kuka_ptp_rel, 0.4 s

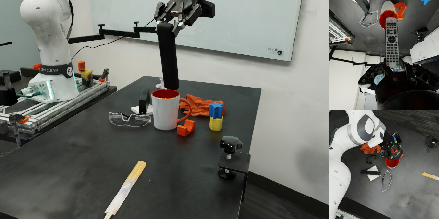R joints 16 5 -11 -116 -43 97 124, 507 -128 300, -19 -70 -69, 97 -24 -3, 50. Camera 756 -859 387, -30 87 -38, 94 33 0

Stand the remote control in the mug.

PTP_REL {A1 0.17, A2 -0.06, A3 0.20, A4 -0.39, A5 -0.37, A6 0.09, A7 0.27}
GRIP(10.2)
